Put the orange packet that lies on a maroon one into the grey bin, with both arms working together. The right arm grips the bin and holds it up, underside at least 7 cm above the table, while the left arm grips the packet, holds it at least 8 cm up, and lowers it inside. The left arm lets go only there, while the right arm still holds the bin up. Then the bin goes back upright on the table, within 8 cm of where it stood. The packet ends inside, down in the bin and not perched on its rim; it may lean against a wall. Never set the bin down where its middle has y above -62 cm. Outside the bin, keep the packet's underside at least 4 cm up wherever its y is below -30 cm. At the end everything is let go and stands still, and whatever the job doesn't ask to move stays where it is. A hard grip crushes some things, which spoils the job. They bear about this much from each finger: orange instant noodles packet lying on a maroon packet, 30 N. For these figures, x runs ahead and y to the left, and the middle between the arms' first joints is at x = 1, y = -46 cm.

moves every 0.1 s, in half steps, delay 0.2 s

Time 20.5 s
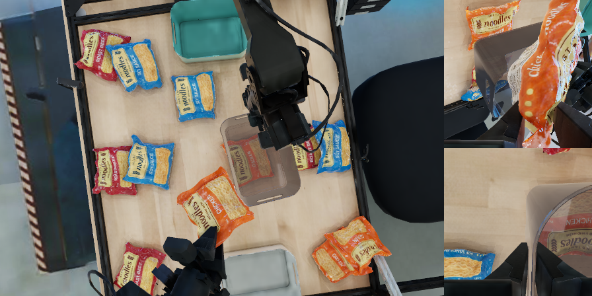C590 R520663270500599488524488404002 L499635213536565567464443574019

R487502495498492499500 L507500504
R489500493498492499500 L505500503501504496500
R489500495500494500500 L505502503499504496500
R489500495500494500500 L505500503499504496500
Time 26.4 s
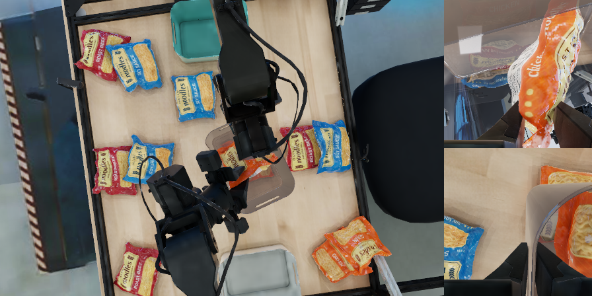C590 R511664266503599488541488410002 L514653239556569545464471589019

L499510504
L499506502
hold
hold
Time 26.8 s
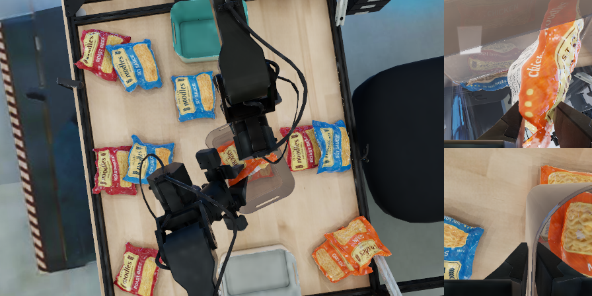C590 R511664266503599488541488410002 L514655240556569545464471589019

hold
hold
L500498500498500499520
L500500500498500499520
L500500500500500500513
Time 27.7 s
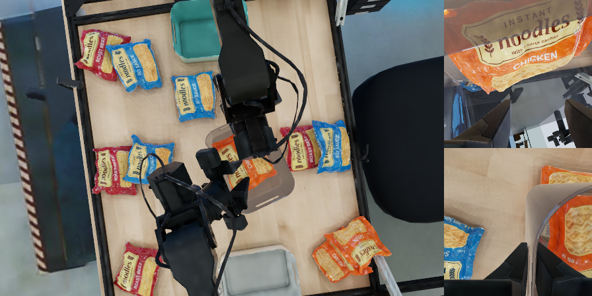C590 R511664266503599488541488409002 L514655240557569545464472589037

L493492494
L488482491
L485476488
L485476488
L485476488
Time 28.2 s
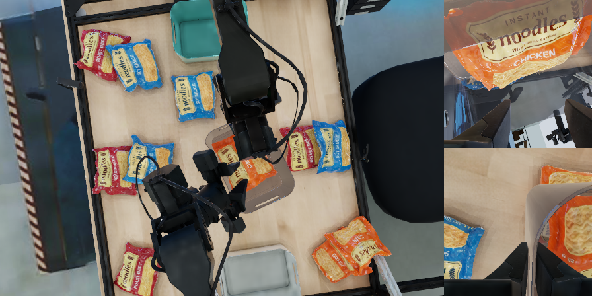C590 R511664266503599488541488409002 L512653239557569545464472589037

L485478486
L485478488
L488476491
L493472494
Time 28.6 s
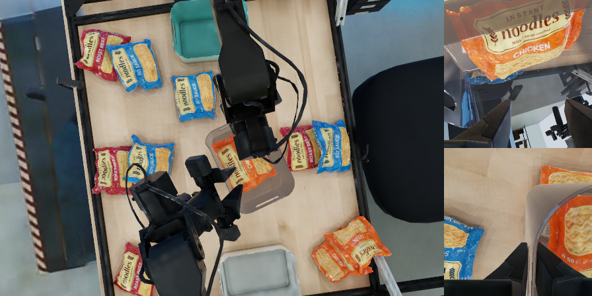C590 R511664266503599488541488409002 L509648236557569545464472589037

L495472497
L495470497
L495472495
L495472497
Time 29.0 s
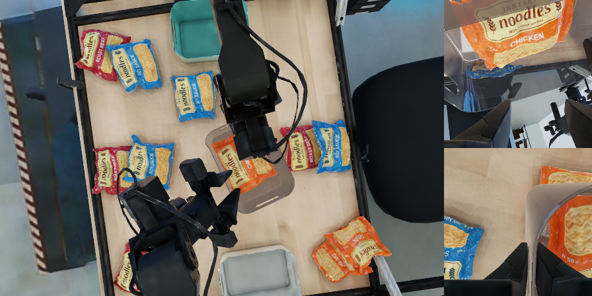C590 R511664266503599488541488409002 L508642235557569545464472589037

L497474497
L496484499
L498496499
hold
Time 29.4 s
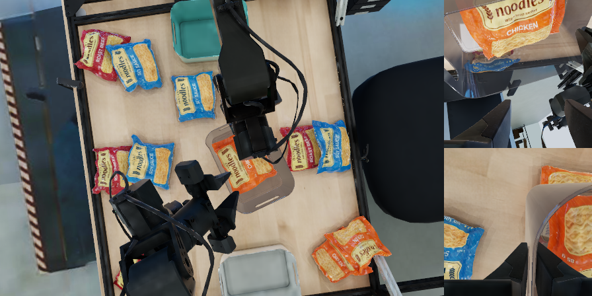C590 R511664266503599488541488409002 L507637235557569545464472589037

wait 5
R529498509500516500500
R557498521500530500500
R545498516500524500500
R542496515502524501500
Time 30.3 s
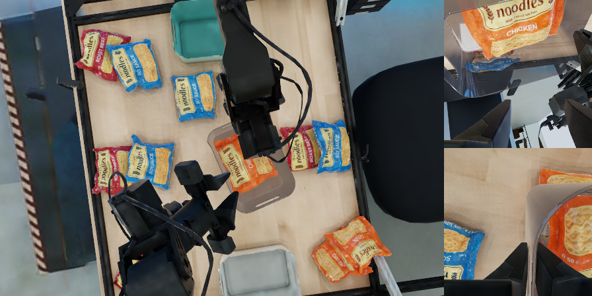C590 R514664267502599488535488407002 L507637235557569545464472589037

R553496518502530501500
R546498514502524499500
R544500513502524499500
R553498518502530501500
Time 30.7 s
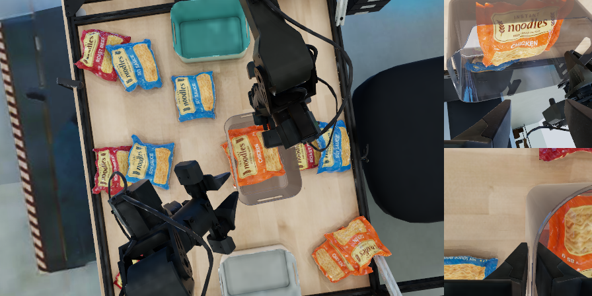C590 R524663271499599488516488402002 L507637235557569545464472589037

R544500515500524500500
R542500513500524500500
R554500516502530501500
R545498516502524501500
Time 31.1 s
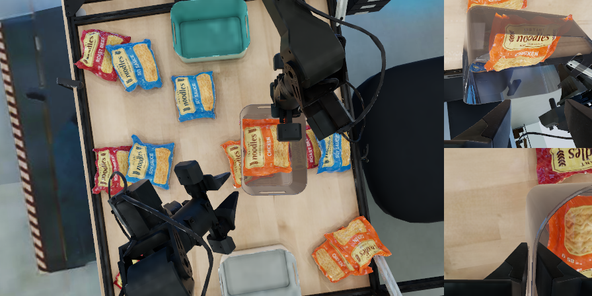C590 R533663274497599489500489401002 L507637235557569545464472589037

R544500515502526501500
R554498516502532501500
R544498515502524501500
R539500516500524500500
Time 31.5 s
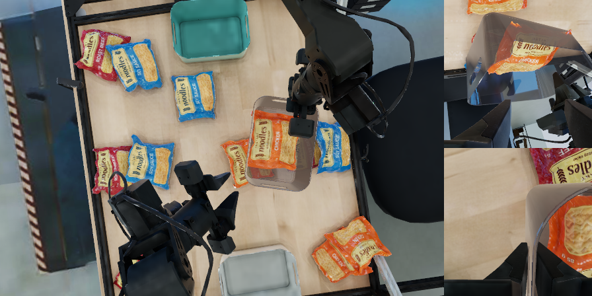C590 R543662277495599490481489402002 L507637235557569545464472589038

R551500519499530498500
R563502529497540495500
R559502528498540493500
R551506528498540493500
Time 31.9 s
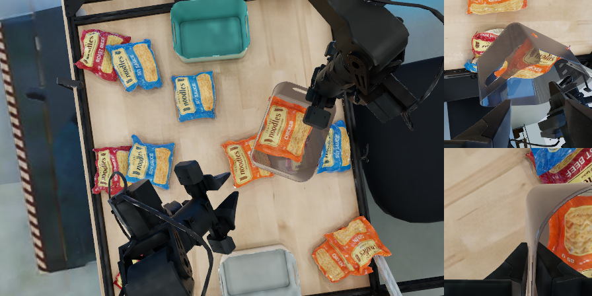C590 R554662281494599490461488408002 L507637235557569545464472589038

R546506530500540494500
R541508531501540496500
R538508530500540494500
R531510533500538494500
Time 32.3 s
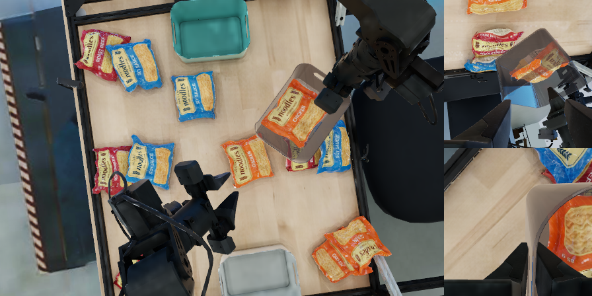C590 R564663286495599490437489423002 L507637235557569545464472589038

R528512534502538494500
R526512536503538497500
R526510536503540497500
R520516534504540499500
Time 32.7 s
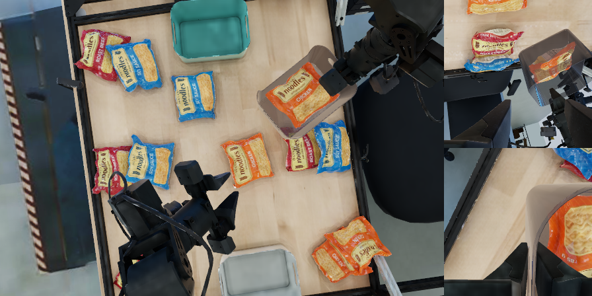C590 R570665293496599490419491442002 L507637235557569545464472589038

R521518532506540500500
R516540533509536506500
R515558537512532511500
R508552531510524511500
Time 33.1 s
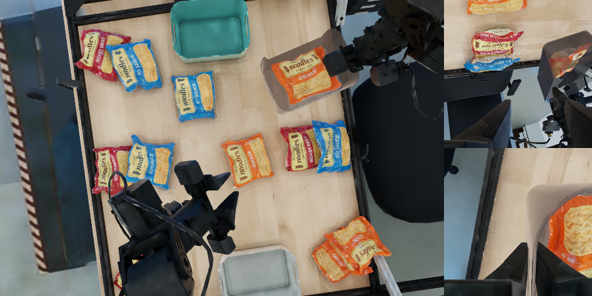C590 R575668300494600494406493467002 L507637235557569545464472589038

R505548522506518508500
R500546515503514505500
R499546512501512502500
R499536510500510500500
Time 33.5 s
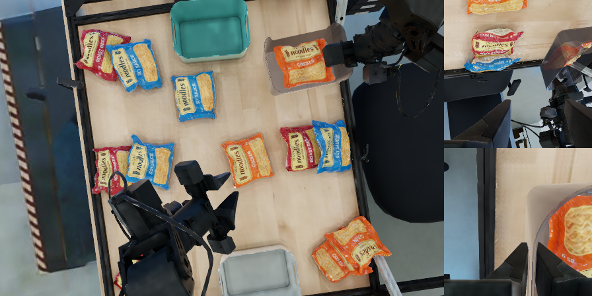C590 R576678305488599500402488481002 L507637235557569545464472589038

R500528508501508502500
R500522508501506502500
R498514506
R499514504
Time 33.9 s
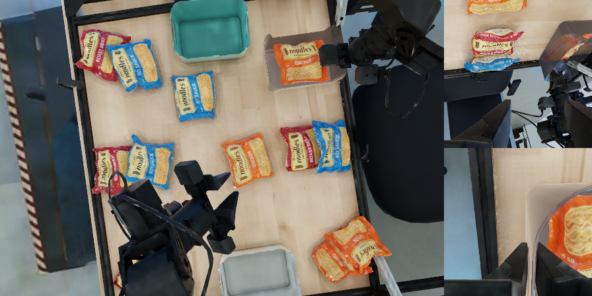C590 R577685307487599501402488488002 L507637235557569545464472589038

R502512501
R500512500
R498512501
R498514501
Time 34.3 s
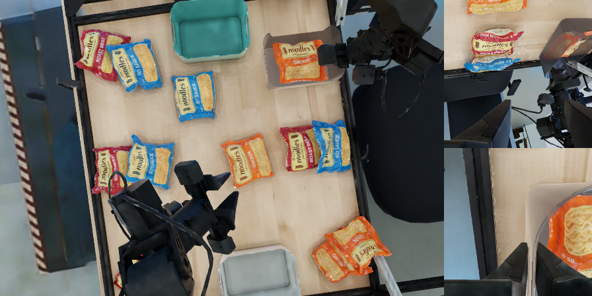C590 R577687307487599501401487489002 L507637235557569545464472589038

R498512501
R499510502
R499508504
R498504501
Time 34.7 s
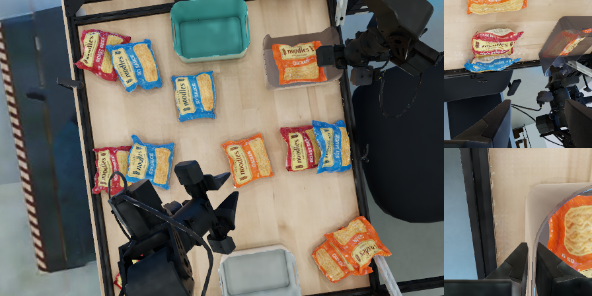C590 R577689307487599501401487489002 L507637235557569545464472589038

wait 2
R499502502500502500528
R499502502500502500528
R499502502500500500520
hold
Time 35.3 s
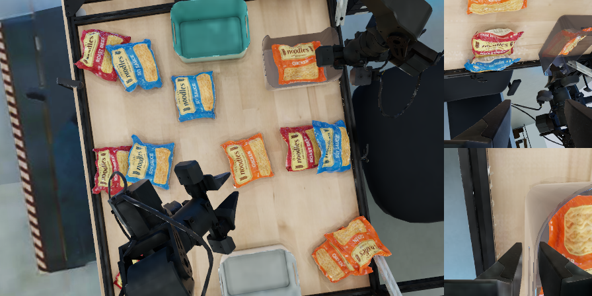C590 R576689308487599501401487489018 L507637235557569545464472589038

hold
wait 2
R502458499
R505418497
R491396487
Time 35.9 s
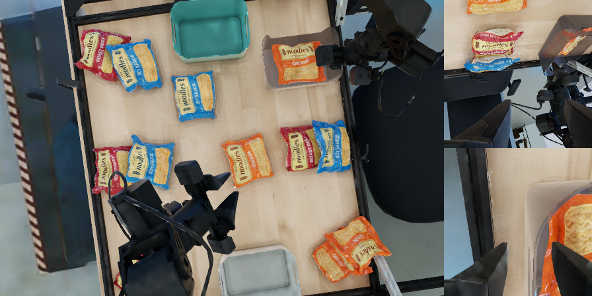C590 R577689308487599501401487489029 L507637235557569545464472589038

R477404478497500495500
R482446483
R493482494
hold
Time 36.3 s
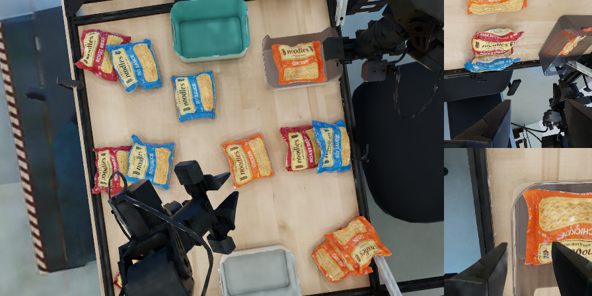C590 R575671305488599501401489490029 L507637235557569545464472589038

hold
hold
hold
hold
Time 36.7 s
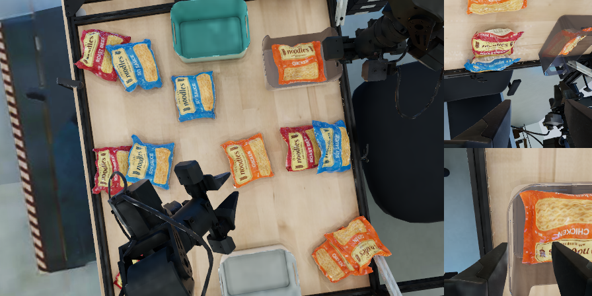C590 R574670305489599501401489489029 L507637235557569545464472589038

hold
hold
hold
hold
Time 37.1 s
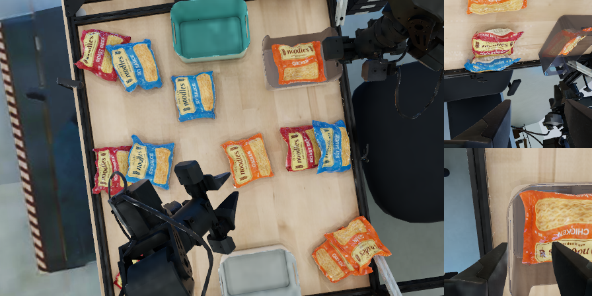C590 R574670305489599501401489489029 L507637235557569545464472589038

hold
hold
hold
hold
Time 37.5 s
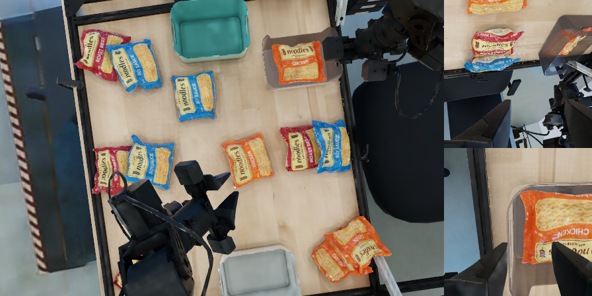C590 R574670305489599501401489489029 L507637235557569545464472589038

hold
hold
hold
hold
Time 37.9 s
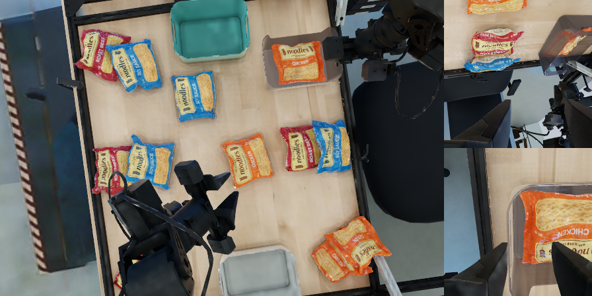C590 R574670305489599500401489489029 L507637235557569545464472589038

done
